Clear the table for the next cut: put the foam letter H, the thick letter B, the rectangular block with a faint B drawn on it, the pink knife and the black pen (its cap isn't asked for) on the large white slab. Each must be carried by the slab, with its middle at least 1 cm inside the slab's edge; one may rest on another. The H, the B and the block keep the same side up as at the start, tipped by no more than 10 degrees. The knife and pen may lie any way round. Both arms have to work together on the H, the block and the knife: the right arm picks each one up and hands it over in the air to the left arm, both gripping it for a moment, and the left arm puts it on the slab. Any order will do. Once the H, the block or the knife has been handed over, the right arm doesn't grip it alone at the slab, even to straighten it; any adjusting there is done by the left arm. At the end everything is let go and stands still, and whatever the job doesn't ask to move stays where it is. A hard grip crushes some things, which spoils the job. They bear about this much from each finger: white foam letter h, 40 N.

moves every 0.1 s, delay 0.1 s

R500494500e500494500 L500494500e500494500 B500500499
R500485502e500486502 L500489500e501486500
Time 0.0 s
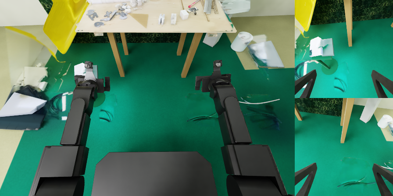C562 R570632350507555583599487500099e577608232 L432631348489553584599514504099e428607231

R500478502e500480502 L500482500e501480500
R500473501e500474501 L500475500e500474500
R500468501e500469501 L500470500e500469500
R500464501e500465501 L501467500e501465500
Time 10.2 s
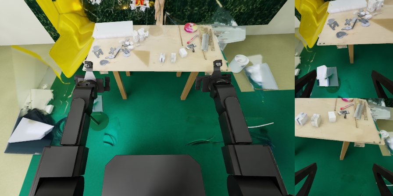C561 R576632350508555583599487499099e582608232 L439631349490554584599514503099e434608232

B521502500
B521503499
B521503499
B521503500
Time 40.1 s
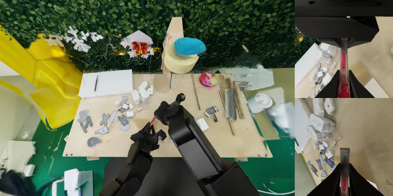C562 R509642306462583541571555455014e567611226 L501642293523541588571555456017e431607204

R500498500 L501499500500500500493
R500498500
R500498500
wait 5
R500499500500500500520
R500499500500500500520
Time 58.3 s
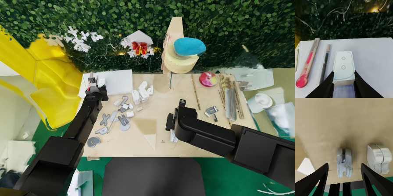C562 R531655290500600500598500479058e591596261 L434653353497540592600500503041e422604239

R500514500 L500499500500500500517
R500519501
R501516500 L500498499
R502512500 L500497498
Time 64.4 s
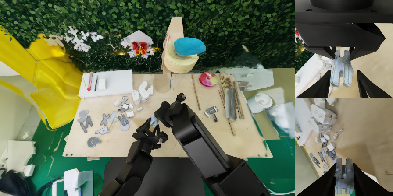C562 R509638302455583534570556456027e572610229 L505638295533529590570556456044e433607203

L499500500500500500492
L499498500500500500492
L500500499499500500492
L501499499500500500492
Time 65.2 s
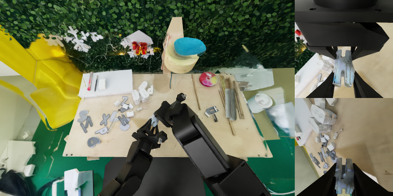C562 R509638302455583534570556456027e572610229 L505638295532529590571556457031e433607203

L500499500500500500506
hold
hold
hold
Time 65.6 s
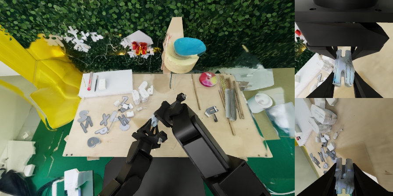C562 R509638302455583534570556456027e572610229 L505638295532529590571556457031e433607203

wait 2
R500499500500500500520
R500499500500500500520
R500499500500500500512
hold
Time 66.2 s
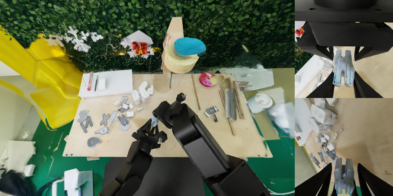C562 R509638302455583534570556456046e572610229 L505638295532529590571556457031e433607203

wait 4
R502497499 L500499499
R504495499 L499499498
R514489496500500499500 L492500495
R525486493500499497500 L485500492
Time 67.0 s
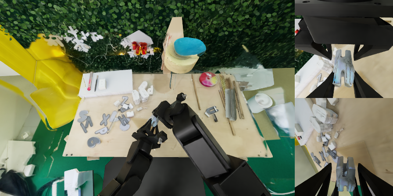C562 R509637301454583533569556455046e575609229 L505638295532529590571556457031e431606202

R540487486503497492500 L470503499
R547490478504496489500 L456501512499499500500
R548496480504494487500 L449498533500494497500
R548501487503493485500 L451494547500491493500
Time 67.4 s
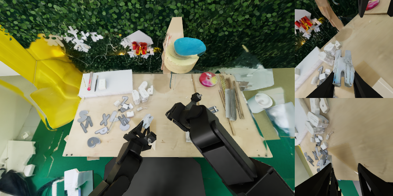C562 R527633295464587534578548461046e589605230 L491641297530532590574551456031e425605204

R546502514503493483500 L455494555499488490500
R543501534504493483500 L455497555497485489500
R546499549506494483500 L455502553495484489500
R554506545503496482500 L459502553495484487500
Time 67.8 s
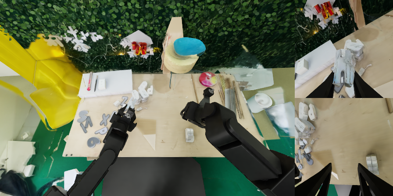C562 R543631305477590537590534473046e604596236 L474639318519532593590533471031e423605213

R561511536502496481500 L462501554496484486500
R564509535502496481500 L461501555496484487500
R563508531502496482500 L460503553495484487500
R561507531502497483500 L461504551495485487500
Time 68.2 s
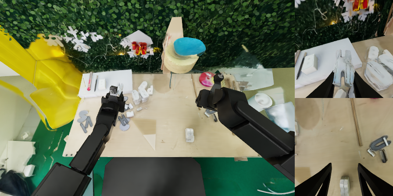C562 R564633319494591541598514483046e614587244 L459640340505536593599511490031e427607225

R547507521500499487500 L470512541495488491500
R535506515500500490500 L478519533496491494500
R519504507500500494500 L490528519497496496500
R512503503500501497500 L495532509498498499500
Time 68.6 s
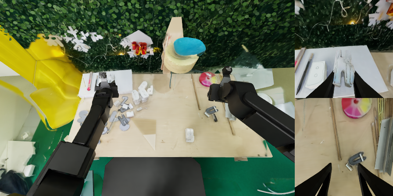C562 R575635324504591542599503486046e619582247 L450644354499538592600501501031e430607237

R508502502 L497528502497499500500
R508502501 L499521500
R508503500 L500509502
R508503501 L501504502
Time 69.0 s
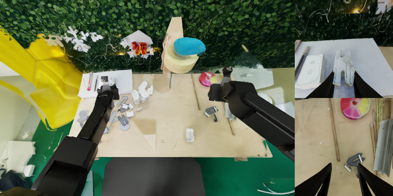C562 R576635325504591542599502486046e619581247 L449653354497541591600502502031e431607240

R507502501 L502501502
R504500501 L502500501
R502499501 L502499502
L502498502
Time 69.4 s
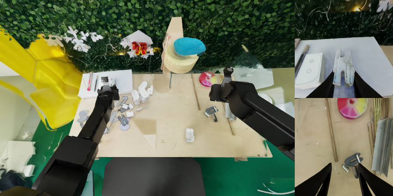C562 R577636325505591541599501485046e619581247 L449654354498541591600501502031e431607240

L502498502
L501498501
hold
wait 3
L500499500500499499521
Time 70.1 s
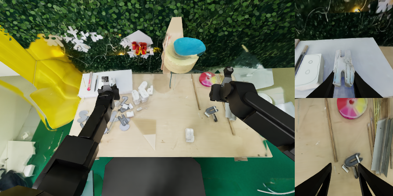C562 R577636325505591542599501485046e619581247 L449653354498541591600501502031e431607241

L500499500500499500521
L500499500500500500513
hold
hold
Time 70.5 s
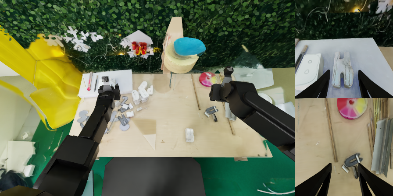C562 R577636325505591542599501485046e619581247 L450653354498541591600500502051e432607240

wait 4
L499497499
L499495497
L500486489
L500478482
L500472472
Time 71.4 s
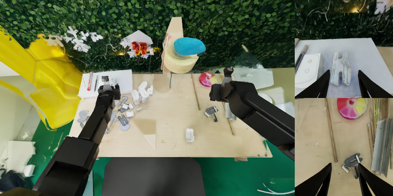C562 R577636325505591542599501485046e619581247 L451650351499542591600499502051e431607236

L500469467501502502500
L513472462500509503538
L525478461499514505538
L540488458496520507523
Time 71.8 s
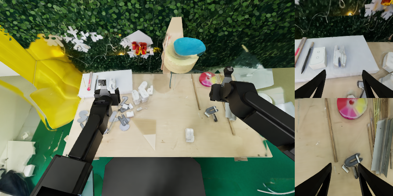C562 R577636325505591542599501485046e619581247 L453643339502544590600502497075e427607225

L551495457494524507505
L551497457494525508500
L549497457494525508500
L550497456494525508500
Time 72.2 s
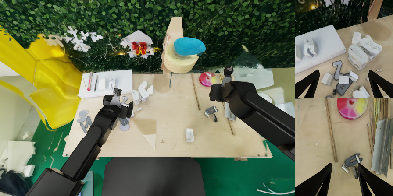C562 R577636325505591542599501485046e619581247 L472642323525554580593510464088e421605219

L550498455494525508500
L550499454493526507500
L549499455493525508500
L550497462494525508500
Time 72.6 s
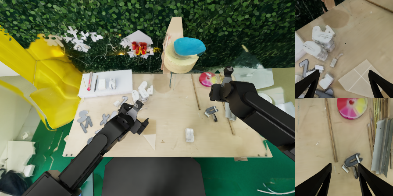C562 R577636325505591542599501485046e619581247 L494645302545569557570513429088e418604222

L554494468495525506500
L558494476495524506500
L565495480493525506500
L570496485493525505500
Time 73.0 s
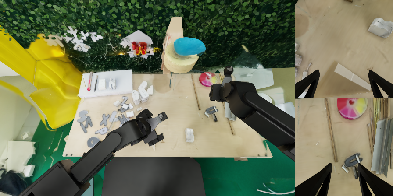C562 R577636325505591542599501485046e619581247 L516643291553579532538511408088e425605234

L565501489493524507500
L562505486492523508500
L561506487493522508500
L546513489494517506500
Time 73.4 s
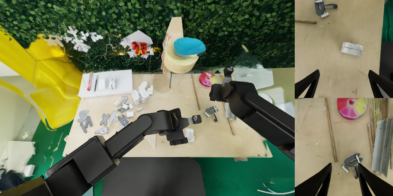C562 R577636325505591542599501485046e619581247 L541643287551586506505504400088e443606252

L533520492495512505500
L512523493496506504500
L502520495498502503500
L500510496
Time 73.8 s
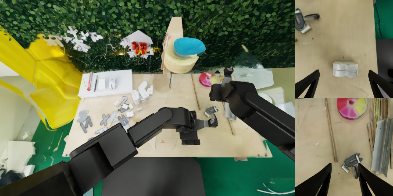C562 R577636325505591542599501485046e619581247 L549649286548588498495500400088e453604260

L500504497
L502500497
L502500497
L502500497
L502500497
L502499498
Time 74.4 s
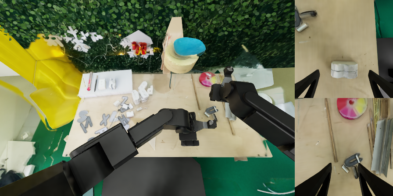C562 R577636325505591542599501485046e619581247 L549651285547588497494500400088e454604260

L502499499
L501499499
hold
hold
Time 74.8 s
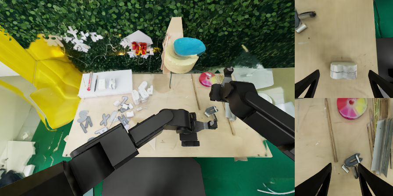C562 R577636325505591542599501485046e619581247 L549651285547588497494500400088e454604260

hold
L500503500
L500506500
L499515500499502500500
L500521501499503500500
L497524502500502502500
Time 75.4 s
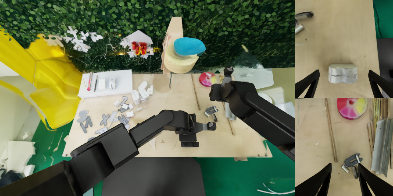C562 R577636325505591542599501485046e619581247 L550656285549587496491500400088e454603261

L498521501500502502500
L499513500e502494510
L500506501e501494510
L500500502
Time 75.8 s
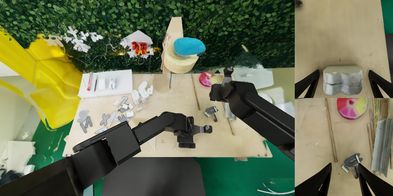C562 R577636325505591542599501485046e619581247 L550662285547588495489501401088e456602263

L498501501
L498501500
L498500500
L498499500499500500464
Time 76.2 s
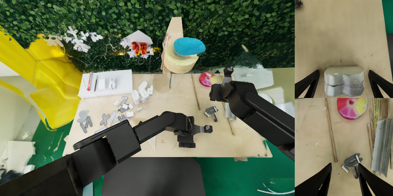C562 R577636325505591542599501485046e619581247 L550662285547588495488501401088e456602265

L498499500499500500464
L498500502500500500478
L499499501500500500494
L499500501499500500495
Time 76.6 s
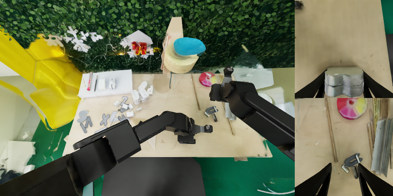C562 R577636325505591542599501485046e619581247 L550662285547588495488501401058e456602265

L499499500499500500495
L499500501500499500495
L500499500500500499505
hold
L499499500
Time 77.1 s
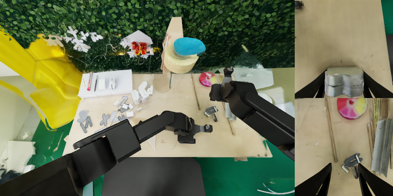C562 R577636325505591542599501485046e619581247 L550662285548588494488500401058e456601265

L499498500
L499489500
L499481500
L497468504500498499500
L496460507501496498500
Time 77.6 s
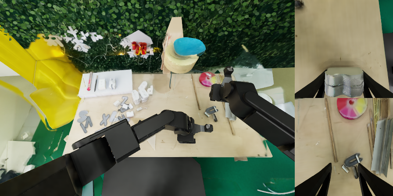C562 R577636325505591542599501485046e619581247 L549659285545589494489499401058e454602265

L485460518502491497500
L475465524500486497500
L461471531500482498500
L456474531501481498500
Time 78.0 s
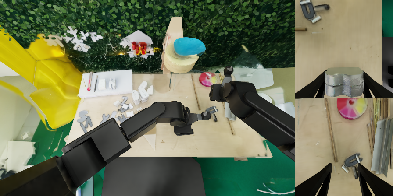C562 R577636325505591542599501485046e619581247 L538644295546589503507499400058e445602261

L450481519501481498500
L445487508501480498500
L440493496500480498500
L439495493500481499500
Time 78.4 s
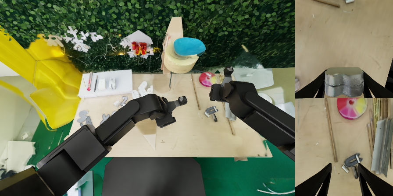C562 R577636325505591542599501485046e619581247 L516640301544588516536500407058e430603252

L443495503501481499500
L449494513501480499500
L458494532501480500500
L466496545501480499500
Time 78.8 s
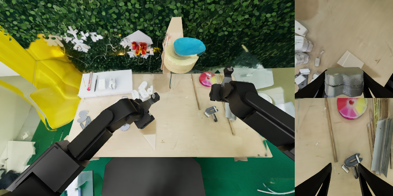C562 R577636325505591542599501485046e619581247 L495639306537589528560500420058e419602242

L470497555501480499500
L470499560500479500500
L475499559500479499500
L477499558499480498500
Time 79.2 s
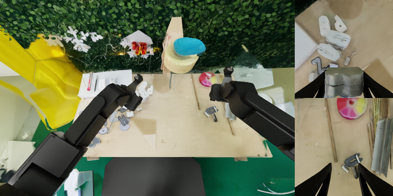C562 R577636325505591542599501485046e619581247 L482638328527588539581501441058e421601247

L474501557499480499500
L473501559500479500500
L477505552499482500500
L481510546499484499500
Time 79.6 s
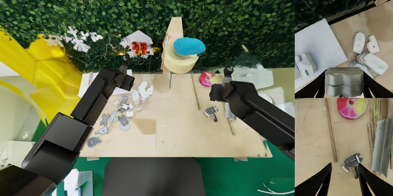C562 R577636325505591542599501485046e619581247 L472638348517588545593501462058e425599257

L488521531499489500500
L496530519498494500500
L502534508497498500500
L503533502497499500500
